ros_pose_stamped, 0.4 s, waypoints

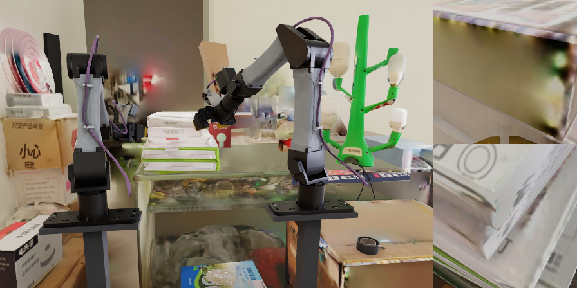R 407 -46 175, 70 40 -59, 51 -86 1, 87. L 458 184 156, 55 -84 -6, -84 -54 -3, 0. Camera -711 61 315, 98 -12 -18, -12 -99 0
right_pose: {position: {x: 0.4066, y: -0.0461, z: 0.1749}, orientation: {x: -0.860, y: -0.236, z: -0.438, w: 0.115}}
right_gripper: {position: 0.0867}
left_pose: {position: {x: 0.4583, y: 0.1836, z: 0.1559}, orientation: {x: 0.634, y: -0.356, z: 0.609, w: 0.318}}
left_gripper: {position: 0.0000}

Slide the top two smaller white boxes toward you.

right_pose: {position: {x: 0.4225, y: -0.0317, z: 0.1874}, orientation: {x: -0.833, y: -0.253, z: -0.470, w: 0.145}}
right_gripper: {position: 0.0869}
left_pose: {position: {x: 0.4505, y: 0.1671, z: 0.1524}, orientation: {x: 0.649, y: -0.345, z: 0.588, w: 0.336}}
